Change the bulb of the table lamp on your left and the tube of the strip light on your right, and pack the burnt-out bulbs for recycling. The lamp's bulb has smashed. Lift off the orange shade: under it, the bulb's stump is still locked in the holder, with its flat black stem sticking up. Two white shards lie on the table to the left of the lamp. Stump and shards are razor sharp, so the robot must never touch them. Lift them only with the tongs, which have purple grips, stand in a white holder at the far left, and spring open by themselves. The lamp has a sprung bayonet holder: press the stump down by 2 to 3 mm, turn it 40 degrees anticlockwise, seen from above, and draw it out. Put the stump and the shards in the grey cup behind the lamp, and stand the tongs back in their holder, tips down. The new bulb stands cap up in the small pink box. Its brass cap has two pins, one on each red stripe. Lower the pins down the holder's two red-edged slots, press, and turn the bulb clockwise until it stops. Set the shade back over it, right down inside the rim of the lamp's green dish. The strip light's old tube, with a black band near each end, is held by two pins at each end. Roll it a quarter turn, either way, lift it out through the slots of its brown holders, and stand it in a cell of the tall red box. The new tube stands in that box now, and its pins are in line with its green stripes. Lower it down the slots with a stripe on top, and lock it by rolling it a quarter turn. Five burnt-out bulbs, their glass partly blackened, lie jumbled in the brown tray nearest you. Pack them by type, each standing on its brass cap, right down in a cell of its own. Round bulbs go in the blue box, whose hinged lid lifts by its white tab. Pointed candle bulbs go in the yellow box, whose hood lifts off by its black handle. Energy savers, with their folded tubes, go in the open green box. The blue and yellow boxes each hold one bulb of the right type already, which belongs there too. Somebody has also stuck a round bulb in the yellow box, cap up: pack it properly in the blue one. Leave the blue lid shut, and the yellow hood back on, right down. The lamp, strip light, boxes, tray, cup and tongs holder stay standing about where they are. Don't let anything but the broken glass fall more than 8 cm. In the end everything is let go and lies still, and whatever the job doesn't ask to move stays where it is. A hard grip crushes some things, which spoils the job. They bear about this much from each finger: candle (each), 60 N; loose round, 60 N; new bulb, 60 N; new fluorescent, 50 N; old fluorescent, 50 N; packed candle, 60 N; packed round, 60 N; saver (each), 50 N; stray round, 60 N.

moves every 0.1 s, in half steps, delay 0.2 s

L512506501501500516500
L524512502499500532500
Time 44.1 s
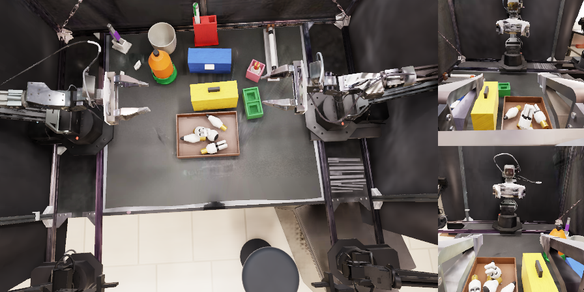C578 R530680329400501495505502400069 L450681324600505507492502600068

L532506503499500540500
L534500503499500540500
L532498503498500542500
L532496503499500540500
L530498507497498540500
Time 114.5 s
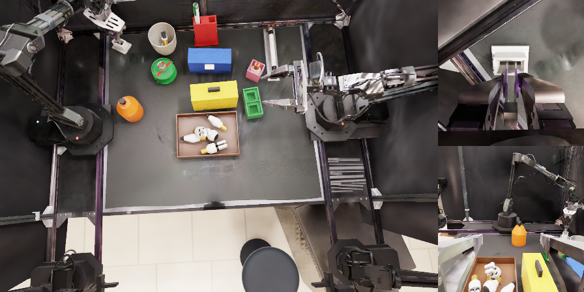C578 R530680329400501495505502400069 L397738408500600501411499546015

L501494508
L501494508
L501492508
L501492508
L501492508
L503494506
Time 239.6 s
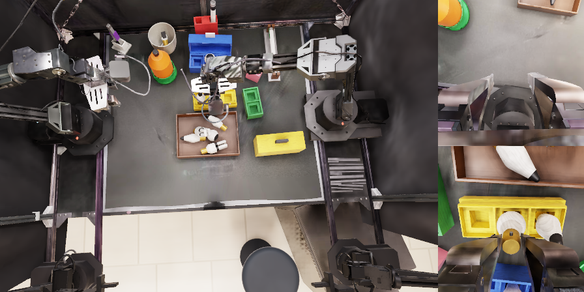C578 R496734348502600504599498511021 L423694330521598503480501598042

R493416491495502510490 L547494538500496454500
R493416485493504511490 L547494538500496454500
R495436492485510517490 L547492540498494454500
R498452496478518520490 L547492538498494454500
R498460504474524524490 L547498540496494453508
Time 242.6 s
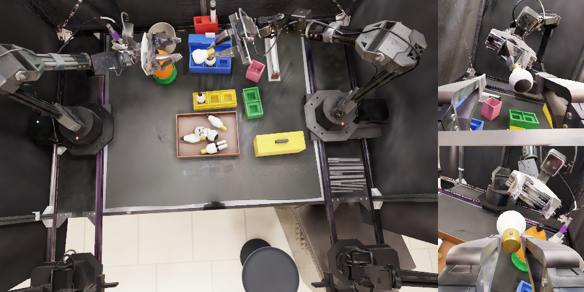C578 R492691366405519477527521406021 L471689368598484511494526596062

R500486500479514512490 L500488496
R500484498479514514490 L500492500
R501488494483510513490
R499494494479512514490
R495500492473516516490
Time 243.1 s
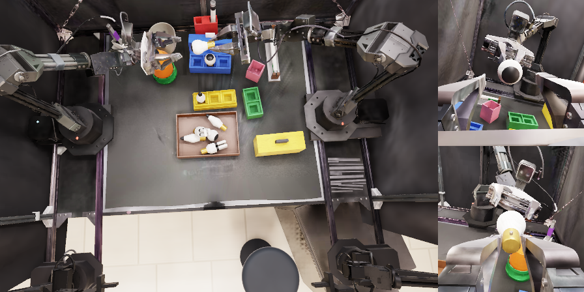C578 R492688370401507487513512402021 L471687368598483510494525597062

R495506488477510510490
R495512484486504503490
R497514484492498499490
R497514484494498497490
R498514482494496497490
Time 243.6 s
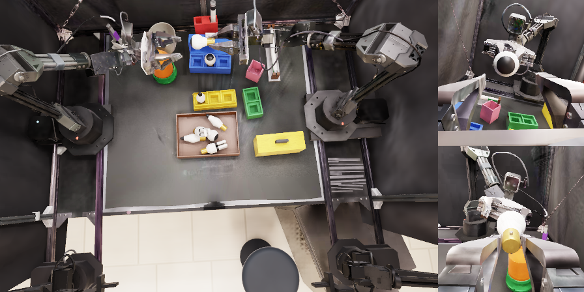C578 R492686371400498495505503400021 L471687368598483510495525597062

R498512482496496498490
R499512486
R501506492
R500504496
hold
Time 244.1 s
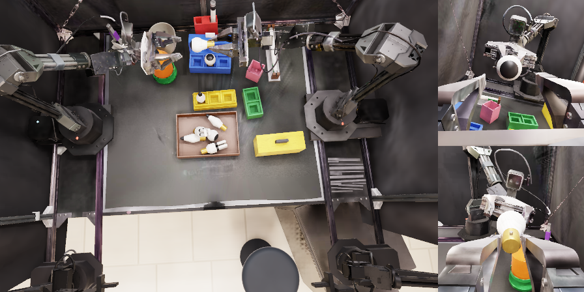C578 R491687369400499494506501400021 L471687368598483510495525597062

hold
hold
hold
L500496496502500502500
L503492492503502506500
L520496498502500504500
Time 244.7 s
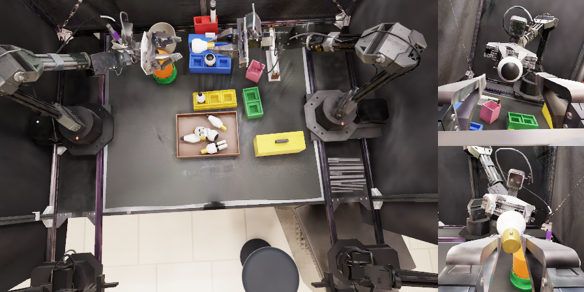C578 R491688369400499494506501400021 L471687368598483510494525597062

L538504505496500502500
L534508505
L532512505
L532508505
L534508503
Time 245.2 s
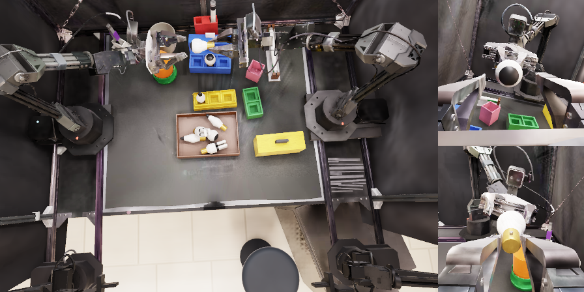C578 R491688369400499493506501400021 L476686368598485510494524597062

L524508502
L520508502
L518506504
L520506502
L518506502
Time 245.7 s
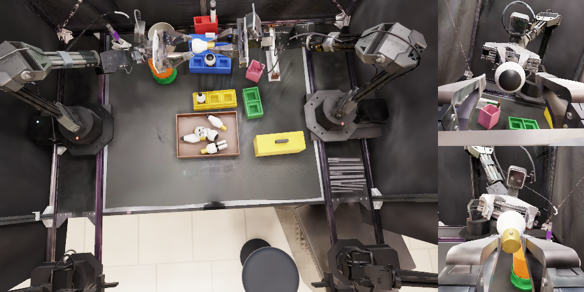C578 R491688369400499493507501400021 L481687369598485510494525597062

L518506500
L520508500
L514506501
L510506501
L506506501
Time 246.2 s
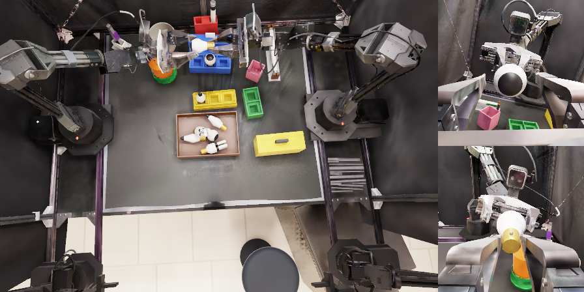C578 R491688369400499493507501400021 L484687369598485510494525597062

L504506500
L504506500
L502506500500500502460
L502504500500500502460
L502504498500500500460
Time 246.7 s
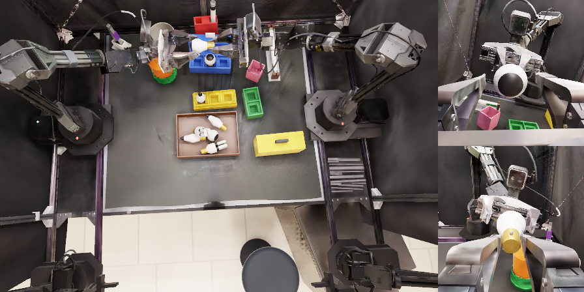C578 R491688369400499493507501400021 L485687369598485510494525597049

L502502498500500500460
L500502500500500500460
L500502498500500500460
hold
hold
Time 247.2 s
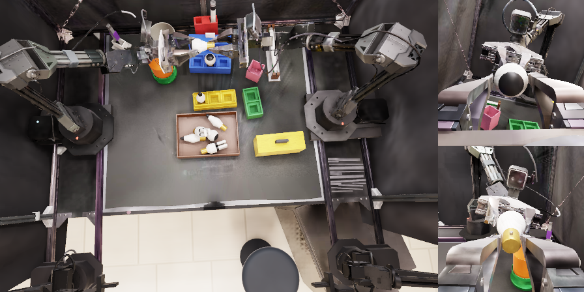C578 R492688369400500494506501400021 L485687369598485510494525597042

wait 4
R498498500500500500520
R498498500500500500520
R498498500500500500516
L497500506
L497500508
L497500506
L498498504
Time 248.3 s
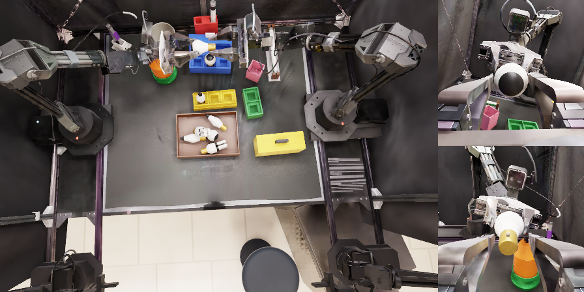C578 R491688369400500493507500400040 L485687368598485509494525597042

R530500501 L486498497500500502490
R558502501502498498500 L473496492502502502490
R578502499503500492500 L472502496499500512490
R585506497501502484500 L480508504496496518490
R580508485502504472500 L489516513496492528490
R574516476503506460500 L496516520495490536490
R568514476504506456500 L496518524493488540490
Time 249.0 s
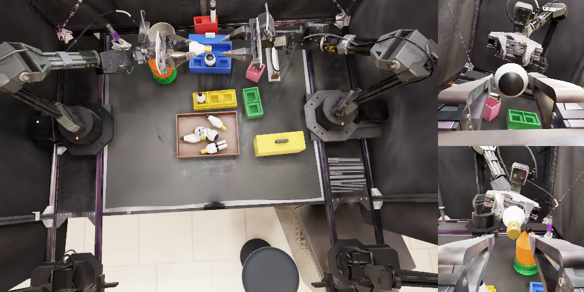C578 R505688366401508492508499400040 L482691368599497511490526596042

R566512478508506457500 L498516526495488540490
R564514475508506455500 L498520524495488540490
R565512473510506455500 L500518522495488540490
R563508473512504457500 L500520520494490542490
R560506475512502457500 L500520522496490542490
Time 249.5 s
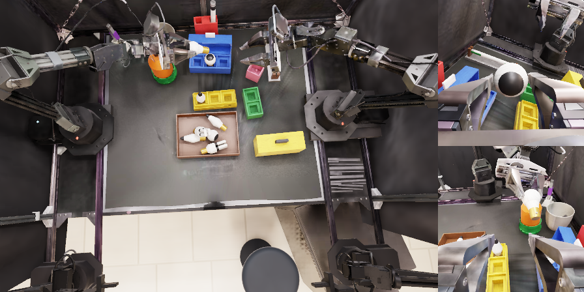C578 R519690360408540497502495400040 L480700374593531519472530591042

R562506477510504457500 L500518520501494538490
R539504489509502471500 L503510516506496527490
R539502491508500473500 L505514516506498529490
R524502498506502480500 L505510514504498522490
R533502487506502474500 L502518518502496528490
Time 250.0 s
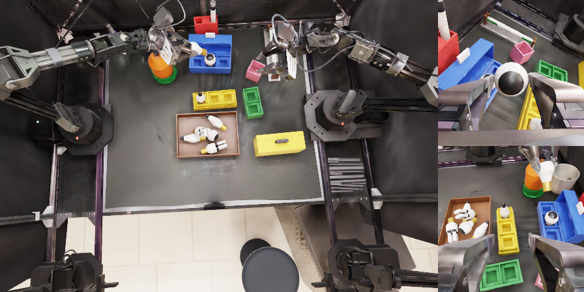C578 R531691354423564499498497400040 L479706377581555521458529586042

R544502482505504466500 L502526522499494536490
R554502475503502460500 L502532526498494542490
R558502475506502458500 L502530528498496544490
R558506477506504456500 L502526528498496544490
R556508475504504456500 L502524528496494542490
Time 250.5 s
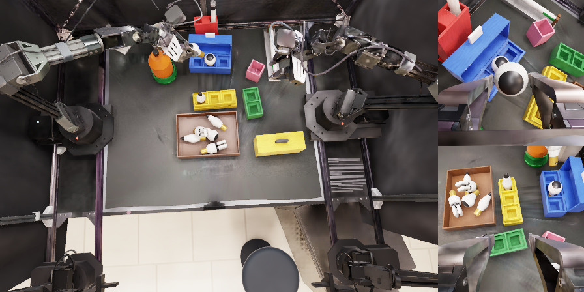C578 R542692348442581501495497400040 L478714380561577520445522581042

R556510475502504454500 L502522524496492542490
R554510475502504454500 L504520524497492540490
R553510472502502458500 L506514523497494534490
R546506474501500466500 L506510519498494528490
R538504479500500472500 L507504515498494520490
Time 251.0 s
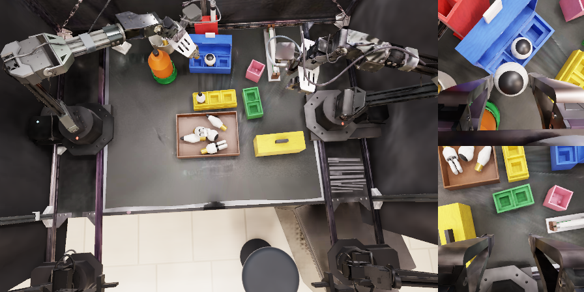C578 R555694340472596501491499400040 L476722385530594517435507576042

R523502486500502482500 L509496511501498512490
R508502495501500490500 L509500511501498510490
L511504511501498510490
R494502503 L511504511501496508490
R492502505 L513500507
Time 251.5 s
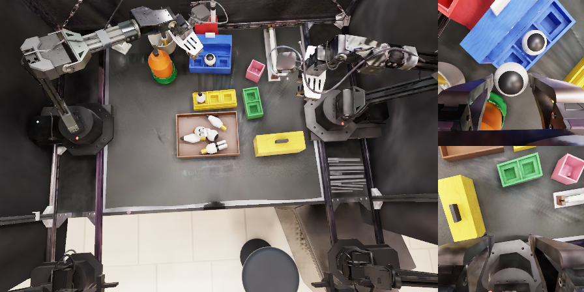C578 R561695336484599500490498400040 L475726387515598514432500574042

R492500505 L514498503502500498490
R494500503 L516500501
R496500504 L516500501
L516498501503500494490
L514496501
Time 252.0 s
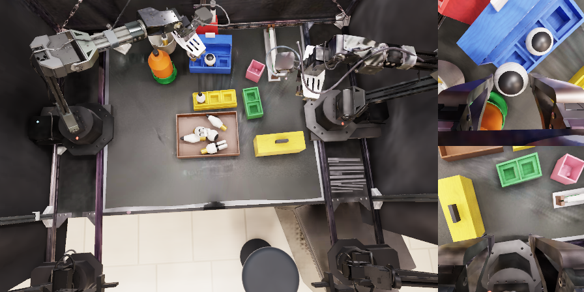C578 R561695337485599501490499400040 L476729387512599512431499573042

L514492501
L512488503
L510488503
L510488503
L510488503
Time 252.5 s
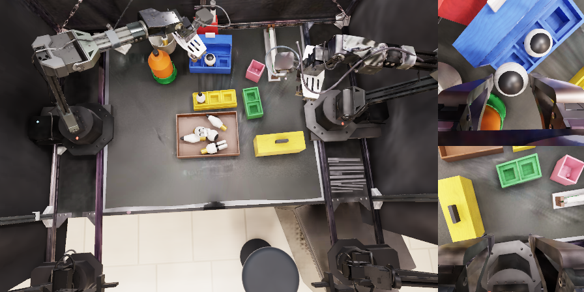C578 R560695337485599501491499400040 L476730387512599512431500573042

L508488501
L508488501
L506490503
L504490502
L502492502
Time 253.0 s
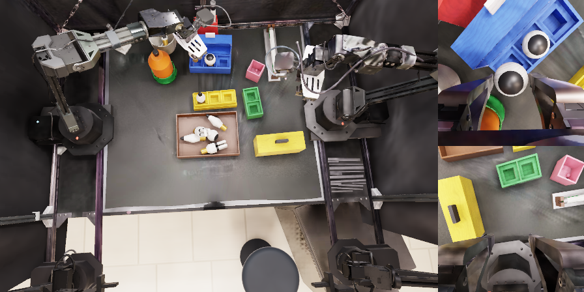C578 R560695337485599501491499400040 L477730387513598512432500573042

L500494502
L500494500
L502494502
L500494500
L500494500
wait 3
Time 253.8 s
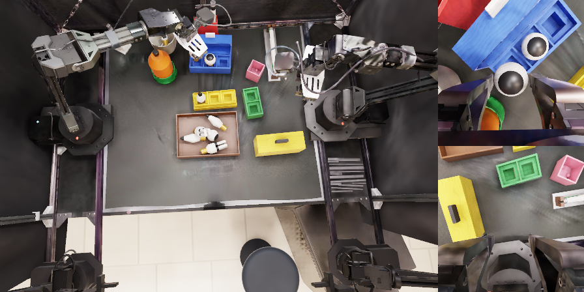C578 R560695337485599501491499400040 L478729387514598513431500573042

hold
L500514500
L500528500
L498528500
L494538495
L492544495
L492546495497500506490
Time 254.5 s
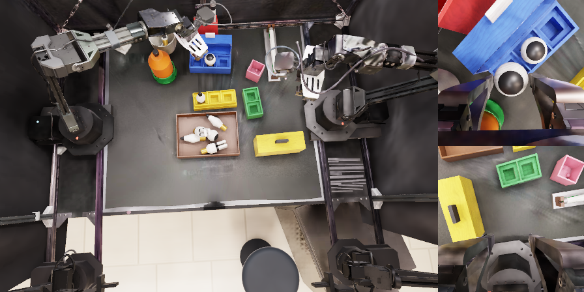C578 R560695337485599501491499400040 L479729388516598515431501573042

L492546495497500506490
L491550493495500508490
L491546493495500508490
L491548493495500508490
L493548493495500508490
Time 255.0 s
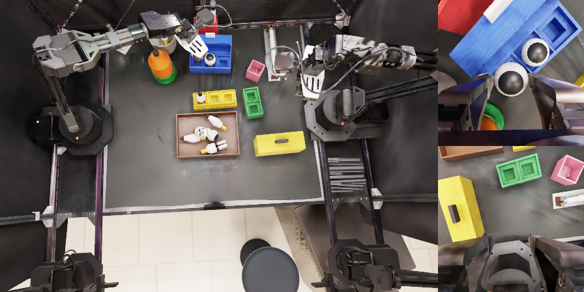C578 R560695337485599501491499400040 L479732388517597515431500573042

L493546493495500508490
L491542493495500508490
L491536493495500506490
L491534493495500506490
L489534493495500508490
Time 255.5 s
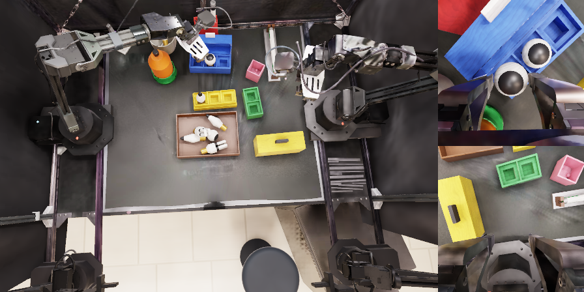C578 R560695337485599501491499400040 L479734389517597515431500572042

L489532493495500508490
L491526493495500506490
L494516495
L498508498
hold
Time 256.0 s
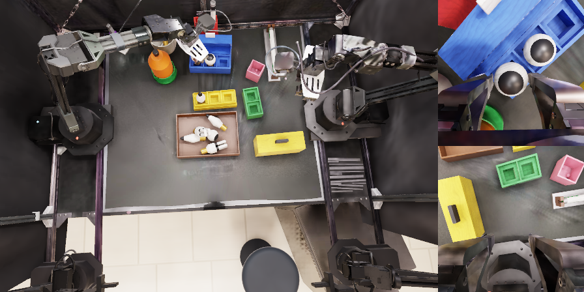C578 R560695337485599501491499400040 L478738388514598514431500572042

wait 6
L500504502
L502512502
L502510502
L500506502
L500502502502500500514
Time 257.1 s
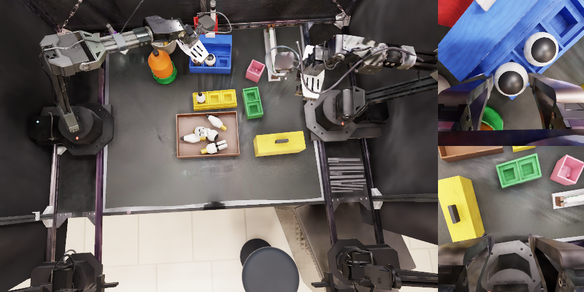C578 R560695337485599501491499400040 L478739388514598513431500573042

L500502502502500500511
L500502500500500500510
hold
hold
hold
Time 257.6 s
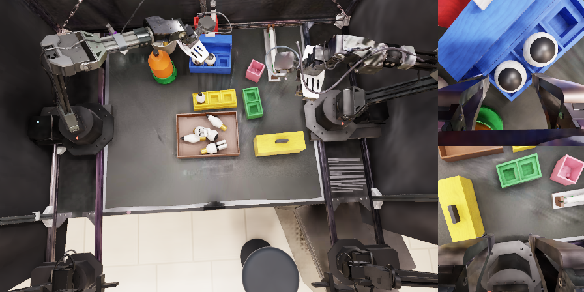C578 R560695337485599501491499400040 L478740388514598513431500573053

L502470502502500496500
L508436505503500492500
L508416499503502492500
L512402495503504490500
L511420469503516486500
L507442446503524484500
L507456424503534484500
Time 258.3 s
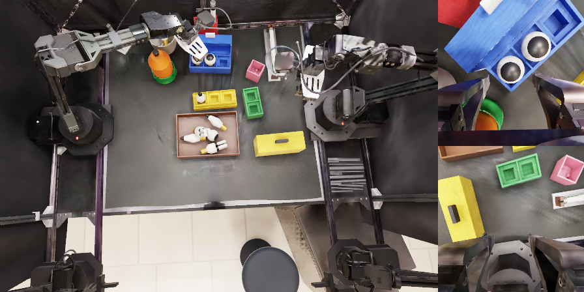C578 R560695337485599501491499400040 L478730386516598512433501574053

L509462416504538482500
L507470438503528486500
L505470440503526484500
L504472432505532484500
L507474442503526486500
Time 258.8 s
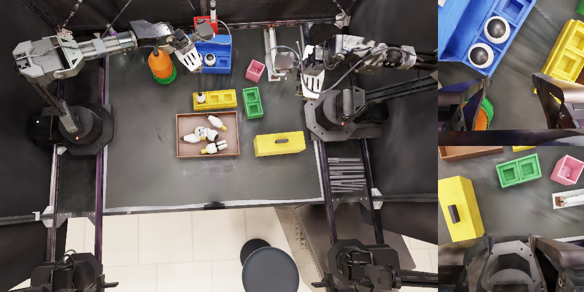C578 R560695337485599501491499400040 L479726371526596508452506588053

L507476436503528484500
L504480430503532484500
L505482442503526486500
L508484434503528486500
L506484428503532484500
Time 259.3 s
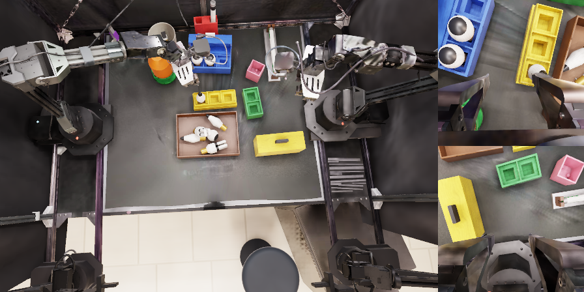C578 R560695337485599501491499400040 L479724358536593503474507596053

L505486442501526486500
L505488436501528486500
L504490430503532484500
L505490442503526486500
L506492434501528486500
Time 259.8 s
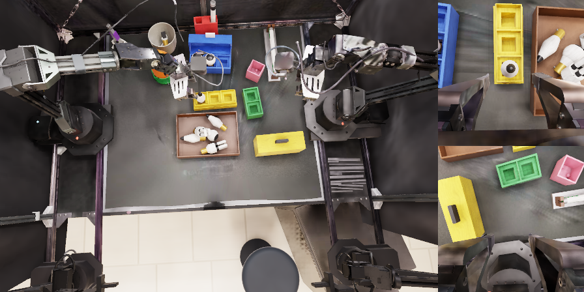C578 R560695337485599501491499400040 L479724344544590496497506600053

L504496428501532486500
L503494442501524488500
L504494434501526488500
L504496428501530486500
L505496442501524488500
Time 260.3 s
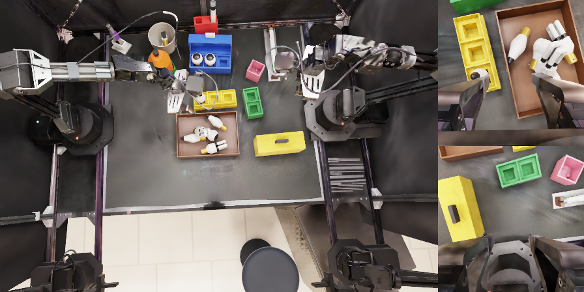C578 R560695337485599501491499400040 L480724331549586487519504598053

L505498444501522488500
L504498448501522488500
L504496458499518490500
L503504464499514494500
L502510472498510496500
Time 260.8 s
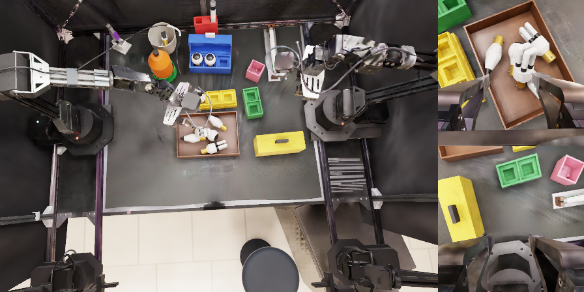C578 R560695337485599501491499400040 L481725319552583478537501593053

L502516476500508498500
L502518480498506500500
L503520488500506502500
L503522492
L503522492
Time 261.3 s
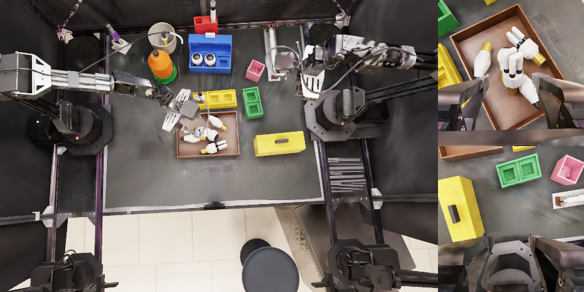C578 R560695337485599501491499400040 L481727315552582476543500590053

L503522494502502500500
L503520494
L502516496
L500512496
L500508496
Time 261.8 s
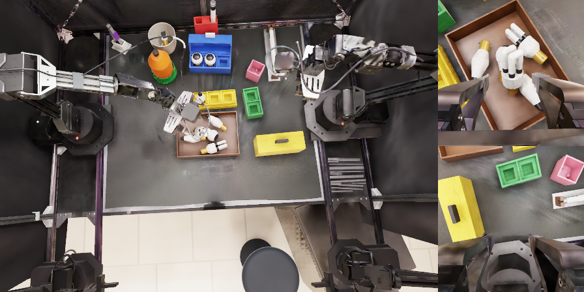C578 R560695337485599501491499400040 L481730315552582476544499590053

L500506496
L500506496
L500504496
hold
hold
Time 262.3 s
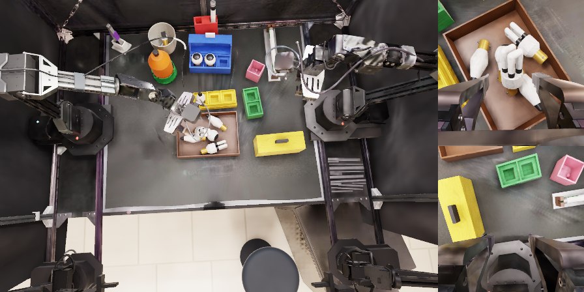C578 R560695337485599501491499400040 L481731315552582476544499590053

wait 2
L504512498
L506526497
L508536497
L508536497
L504526496
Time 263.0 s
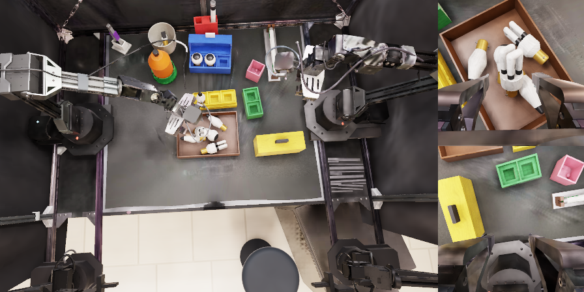C578 R560695337485599501491499400040 L483735314552582476544499590053

L504522498
L502522496
L502520498
L502518498
L502516498
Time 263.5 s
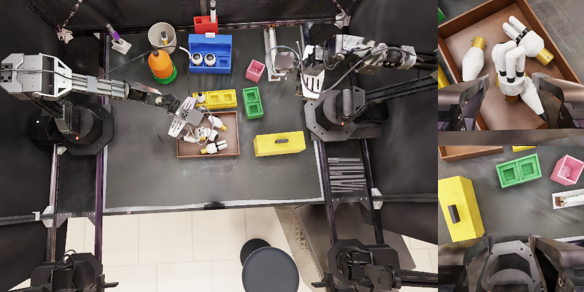C578 R560695337485599501491499400040 L484740313552582476544499590053

L500512498
L500510498
L502512498
L502510498
L500506500
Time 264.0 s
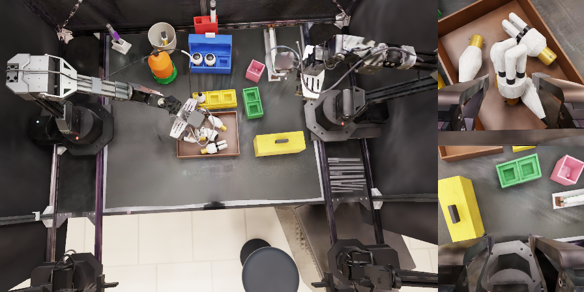C578 R560695337485599501491499400040 L484743313552582476544499590053

hold
hold
hold
hold
hold
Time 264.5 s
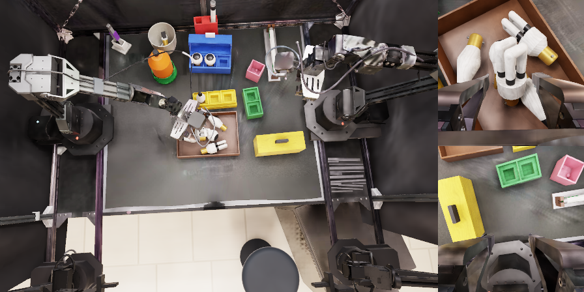C578 R560695337485599501491499400040 L485744313552582476544499590053

L498500500500500502460
L498500502500500500460
L500498500500500500461
L500498500500500500465
L500498500500500500465
L502498500500500500465
